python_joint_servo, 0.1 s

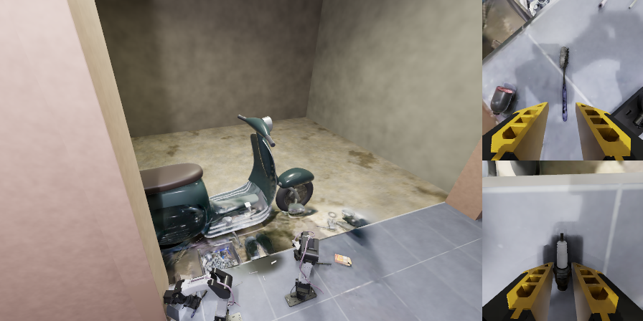R joints -33 91 46 -37 -6 -32, 242 -386 191, 19 1 -98, 0 -100 -1, 24. L joints 66 83 53 -69 26 109, 145 398 263, 33 -31 -89, -65 -76 1, 36. Camera -652 376 1635, 83 -28 -49, -32 -95 0
right.servo_j([-0.576, 1.580, 0.809, -0.649, -0.102, -0.562])
right.gripper.move(0.024)
left.servo_j([1.144, 1.444, 0.918, -1.205, 0.454, 1.894])
left.gripper.move(0.036)

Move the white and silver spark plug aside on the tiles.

right.servo_j([-0.575, 1.576, 0.812, -0.648, -0.103, -0.561])
right.gripper.move(0.046)
